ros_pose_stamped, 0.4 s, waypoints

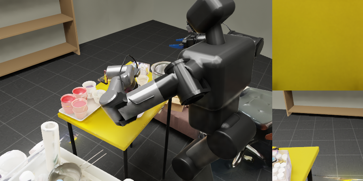R 441 -312 210, 93 26 -26, 26 -96 -3, 101. L 406 74 22, 24 -52 -82, -91 -41 -1, 92. Camera -439 876 843, 59 -58 -56, -70 -72 0
right_pose: {position: {x: 0.4413, y: -0.3123, z: 0.2103}, orientation: {x: -0.788, y: -0.095, z: -0.601, w: 0.093}}
right_gripper: {position: 0.1010}
left_pose: {position: {x: 0.4059, y: 0.0736, z: 0.0224}, orientation: {x: 0.800, y: -0.519, z: 0.256, w: 0.161}}
left_gripper: {position: 0.0923}

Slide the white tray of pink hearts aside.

left_pose: {position: {x: 0.3983, y: 0.0970, z: 0.0228}, orientation: {x: 0.802, y: -0.517, z: 0.253, w: 0.161}}
left_gripper: {position: 0.0924}
